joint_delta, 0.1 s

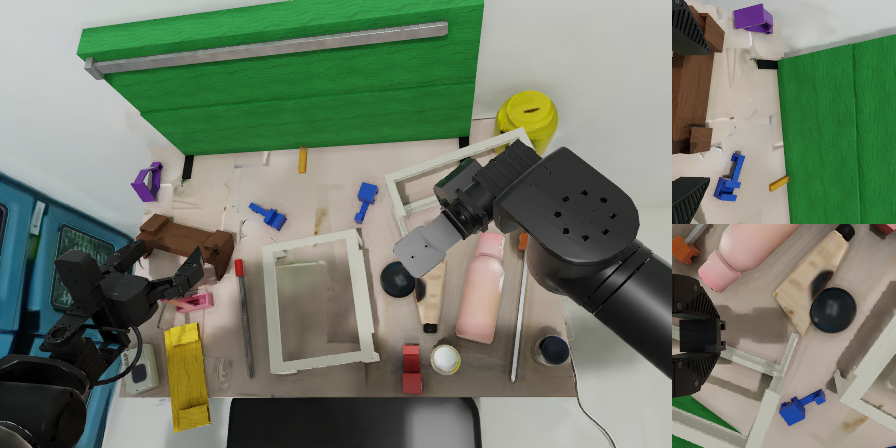R joints -14 -60 37 -116 40 5 71, 410 -239 124, 25 9 -96, 75 62 25, 31. L joints 37 10 8 -134 7 39 -9, 367 240 119, 78 -12 -61, -14 -99 1, 108. Camera 150 -205 829, 32 21 -93, 3 -98 -21

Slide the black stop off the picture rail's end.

R400598574666508399573469
